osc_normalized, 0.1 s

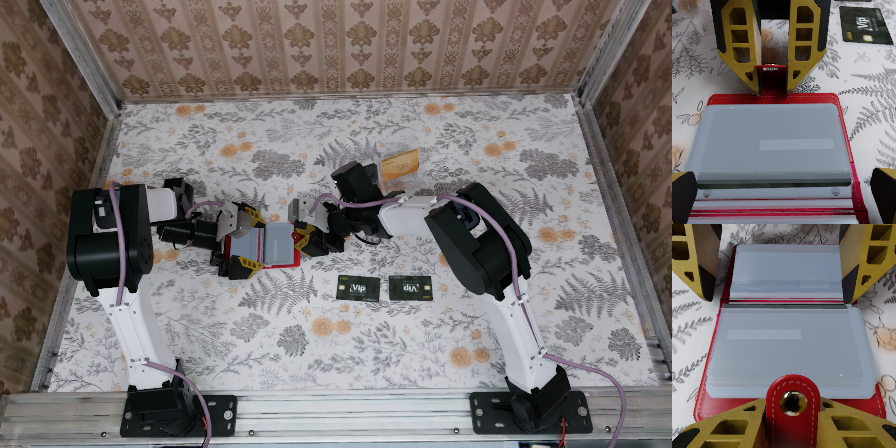R 341 99 20, -3 83 -56, 100 4 0, 20. L 330 189 24, 2 -89 -46, -100 -3 2, 94. Camera -162 -1 947, 50 3 -86, 0 -100 -3

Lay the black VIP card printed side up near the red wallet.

[0.000, 0.000, 0.000, 0.000, 0.000, 0.000, 0.76, 0.000, 0.000, 0.000, 0.000, 0.000, 0.000, -0.99]
